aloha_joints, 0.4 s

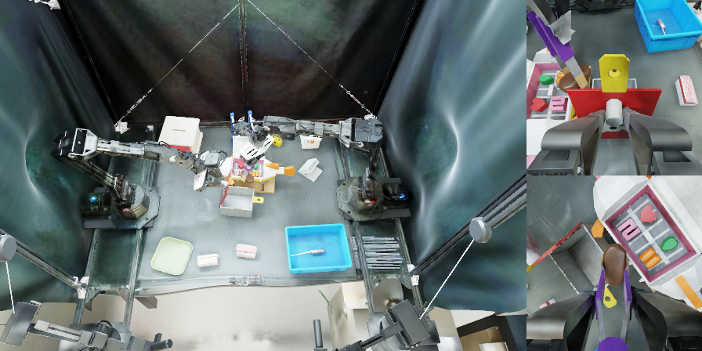R joints -12 8 -6 6 72 32, 66 -16 210, -3 26 -96, 71 -67 -21, 28. L joints 5 -21 43 -21 23 27, 3 94 183, -9 -72 -69, -99 13 0, 18. Camera -690 -14 1340, 53 -3 -85, -4 -100 1
[0.079, -0.363, 0.749, -0.359, 0.408, 0.476, 0.29, -0.210, 0.140, -0.098, 0.102, 1.253, 0.562, 0.46]

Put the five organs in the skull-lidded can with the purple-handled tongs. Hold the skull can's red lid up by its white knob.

[0.079, -0.363, 0.749, -0.359, 0.408, 0.476, 0.22, -0.139, 0.060, 0.038, 0.087, 1.107, 0.955, 0.23]
